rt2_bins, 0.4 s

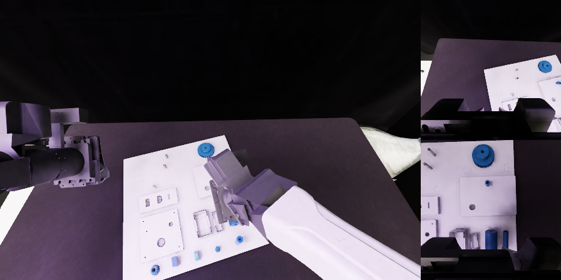R 283 -78 60, 35 6 -93, 17 -99 0, 48. L 368 250 167, 58 0 -82, -1 -100 -1, 33. Camera 166 -20 565, 58 -2 -81, -7 -100 -3

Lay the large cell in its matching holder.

0 131 129 110 128 128 129 87 128 128 128 128 128 128 144
